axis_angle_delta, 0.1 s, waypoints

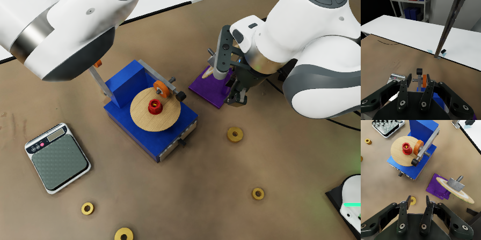R 410 -269 199, 20 15 -97, 81 -58 7, 50. L 616 49 351, 60 24 -77, 37 -93 0, 50. Camera 136 4 788, 39 -18 -90, -42 -91 0

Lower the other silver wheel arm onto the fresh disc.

right position: -0.6 -1.3 0.0; rotation: -0.28 0.16 0.95 3.4; gripper: 5.0
left position: -0.1 0.0 0.0; rotation: 0.84 0.52 -0.17 0.4; gripper: 5.0
